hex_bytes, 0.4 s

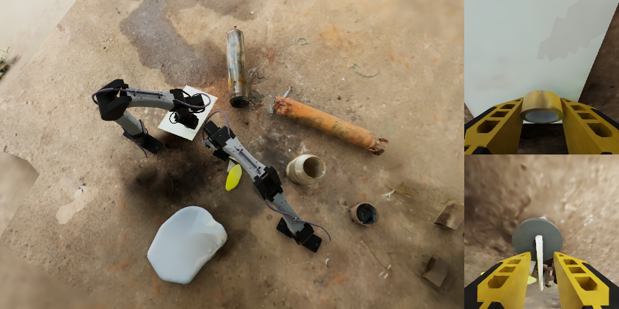R -37 1108 281, 1 100 -1, 48 1 88, 32. L -223 1117 436, -1 100 0, 90 1 -43, 45. Camera 1139, 0 97 24, 100 0 0

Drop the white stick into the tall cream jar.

7FD7FF7F98027F97FFAB3800800800800800800FFF
